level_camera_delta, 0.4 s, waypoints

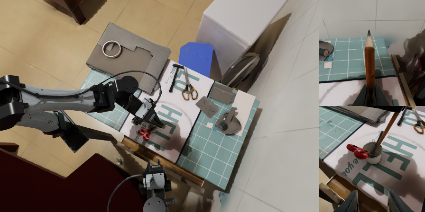R -20 675 -57, -10 51 85, 99 0 11, 32. L 2 649 81, 79 30 -54, -55 -4 -83, 7. Camera 815, 0 97 22, 100 0 0

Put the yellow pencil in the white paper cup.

R500500500500500500501 L499497499500504493493
